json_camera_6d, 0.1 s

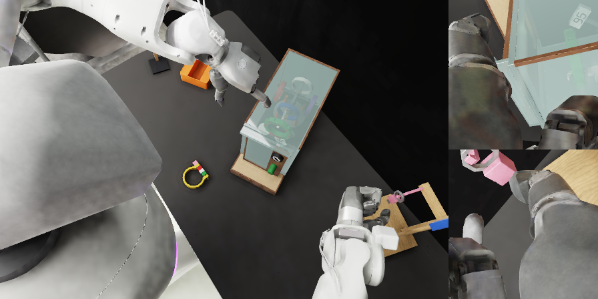R 380 128 776, 91 -19 35, 34 84 -42, 36, tips -50 -70 196, -47 -113 195, -23 -75 100, -5 -78 94, 15 -85 83. L 44 -127 790, 8 29 95, 100 4 -9, 93, tips -56 48 198, -57 155 196, -17 76 102, 2 79 96, 21 80 84. Camera 948, 0 -37 -93
{"right": {"position": [0.380, 0.128, 0.776], "rotation": [0.216, -0.506, -0.835, 0.341, 0.840, -0.421], "gripper": 0.036, "thumb": [-0.050, -0.070, 0.196], "index": [-0.047, -0.113, 0.195], "middle": [-0.023, -0.075, 0.100], "ring": [-0.005, -0.078, 0.094], "little": [0.015, -0.085, 0.083]}, "left": {"position": [0.044, -0.127, 0.790], "rotation": [0.062, -0.957, 0.283, 0.995, 0.037, -0.090], "gripper": 0.093, "thumb": [-0.056, 0.048, 0.198], "index": [-0.057, 0.155, 0.196], "middle": [-0.017, 0.076, 0.102], "ring": [0.002, 0.079, 0.096], "little": [0.021, 0.080, 0.084]}}

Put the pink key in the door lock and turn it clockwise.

{"right": {"position": [0.390, 0.135, 0.784], "rotation": [0.322, -0.449, -0.833, 0.297, 0.884, -0.362], "gripper": 0.038, "thumb": [-0.050, -0.070, 0.196], "index": [-0.047, -0.113, 0.195], "middle": [-0.023, -0.075, 0.100], "ring": [-0.005, -0.078, 0.094], "little": [0.015, -0.085, 0.083]}, "left": {"position": [0.044, -0.127, 0.790], "rotation": [0.061, -0.957, 0.283, 0.995, 0.036, -0.091], "gripper": 0.095, "thumb": [-0.056, 0.048, 0.198], "index": [-0.057, 0.155, 0.196], "middle": [-0.017, 0.076, 0.102], "ring": [0.002, 0.079, 0.096], "little": [0.021, 0.080, 0.084]}}
